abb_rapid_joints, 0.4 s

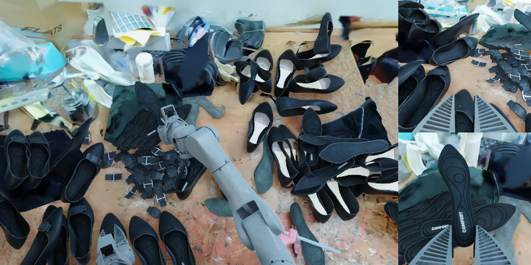R joints -26 -2 -37 -74 50 -66 -30, 706 59 106, 60 24 -76, 39 -92 2, 37. L joints 132 -3 26 -163 -1 46 42, 306 227 130, 71 30 -64, 39 -92 -1, 30. Camera 24 -43 1277, 49 -1 -87, -2 -100 1
T_ROB_R: MoveAbsJ [-25.9,-2.0,-36.6,-73.7,49.5,-66.2,-29.5], vmax, fine, tool0;
T_ROB_R: g_MoveTo 37.0;
T_ROB_L: MoveAbsJ [131.8,-2.5,26.0,-163.2,-1.4,46.2,42.2], vmax, fine, tool0;
T_ROB_L: g_MoveTo 30.4;

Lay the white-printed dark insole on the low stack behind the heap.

T_ROB_R: MoveAbsJ [-22.6,2.4,-43.0,-56.7,44.4,-53.1,-21.6], vmax, fine, tool0;
T_ROB_R: g_MoveTo 31.1;
T_ROB_L: g_MoveTo 30.7;
